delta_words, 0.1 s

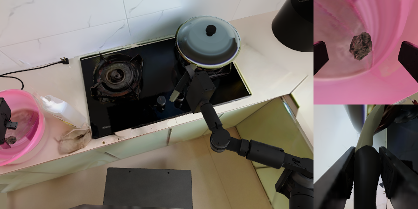R 116 652 409, -28 15 95, -9 98 -19, 24. L -641 757 163, -22 92 -32, 28 -25 -93, 86. Camera 832, -2 93 37, 100 2 0

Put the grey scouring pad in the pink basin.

R right 0 close 24 L up 14 tipaway 0
